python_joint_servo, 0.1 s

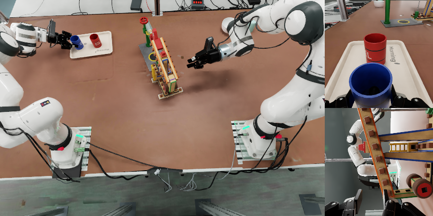R joints 3 21 10 -137 83 92 -66, 347 -162 211, -30 96 0, -4 -1 -100, 41. L joints 37 61 -20 -77 -42 110 130, 691 567 46, 10 -86 -50, -99 -12 -1, 61. Camera -257 11 1030, 39 -1 -92, -5 -100 -1
right.servo_j([0.051, 0.369, 0.172, -2.394, 1.456, 1.599, -1.153])
right.gripper.move(0.041)
left.servo_j([0.641, 1.062, -0.352, -1.343, -0.726, 1.914, 2.275])
left.gripper.move(0.061)

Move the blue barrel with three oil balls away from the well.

right.gripper.move(0.040)
left.servo_j([0.644, 1.050, -0.353, -1.362, -0.729, 1.920, 2.279])
left.gripper.move(0.020)
